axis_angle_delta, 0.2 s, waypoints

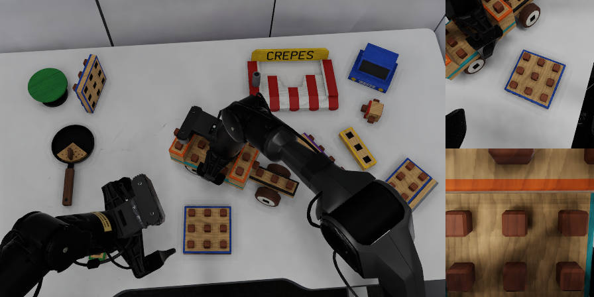R 396 -23 62, 12 22 -97, 88 -47 1, 95. L 225 84 197, 29 -49 -82, -93 -36 -11, 99. Camera 24 -13 940, 40 -2 -92, -6 -100 0

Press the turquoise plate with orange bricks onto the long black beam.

right position: -0.2 -0.1 -0.3; rotation: -0.53 0.85 0.00 0.5; gripper: 5.5
left position: 0.0 0.0 0.0; rotation: -0.88 -0.41 0.25 0.1; gripper: 9.9
